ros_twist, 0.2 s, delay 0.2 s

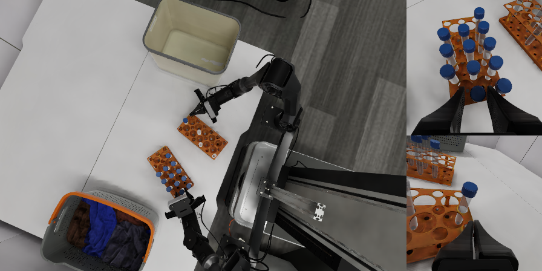R 384 -178 71, 62 67 -40, 78 -55 28, 0. L 291 153 104, 51 -46 -73, -68 -73 -2, 31. Camera 270 8 1033, 3 -12 -99, -92 -39 1

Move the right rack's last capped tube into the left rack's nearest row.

right_twist: {linear: {x: -0.003, y: 0.003, z: -0.003}, angular: {x: 0.00, y: 0.00, z: 0.02}}
right_gripper: {position: 0.000}
left_twist: {linear: {x: 0.006, y: -0.013, z: 0.106}, angular: {x: -0.01, y: 0.00, z: -0.01}}
left_gripper: {position: 0.030}
